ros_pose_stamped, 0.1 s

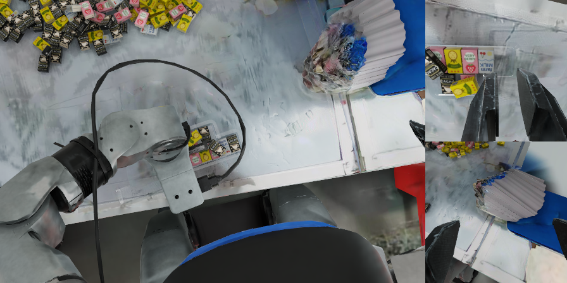R 165 -287 218, 76 29 -58, 35 -93 0, 82. L 204 63 45, -9 1 -100, -12 99 3, 14. Camera 98 24 834, 15 -4 -99, -24 -97 0
right_pose: {position: {x: 0.1650, y: -0.2868, z: 0.2177}, orientation: {x: -0.873, y: -0.160, z: -0.453, w: 0.084}}
right_gripper: {position: 0.0822}
left_pose: {position: {x: 0.2039, y: 0.0631, z: 0.0447}, orientation: {x: 0.062, y: -0.997, z: -0.010, w: 0.044}}
left_gripper: {position: 0.0143}

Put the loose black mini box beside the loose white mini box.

right_pose: {position: {x: 0.1649, y: -0.2869, z: 0.2177}, orientation: {x: -0.873, y: -0.160, z: -0.453, w: 0.084}}
left_pose: {position: {x: 0.2061, y: 0.0402, z: 0.0593}, orientation: {x: 0.161, y: -0.985, z: 0.006, w: 0.061}}
left_gripper: {position: 0.0296}
